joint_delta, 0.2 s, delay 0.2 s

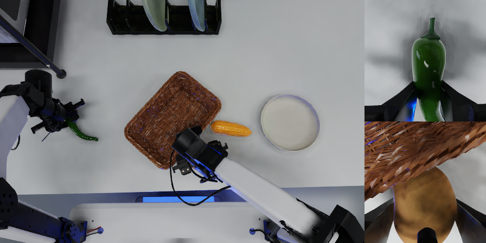R joints 49 97 61 -46 5 27, 220 -70 31, 12 5 -99, 37 -93 0, 61. L joints 8 109 73 -54 0 -23, 337 345 17, -2 -1 -100, 52 -85 0, 25. Camera 154 -20 767, 24 0 -97, -1 -100 0

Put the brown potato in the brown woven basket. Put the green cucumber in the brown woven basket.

R503483501482500503485 L499493509483500499484
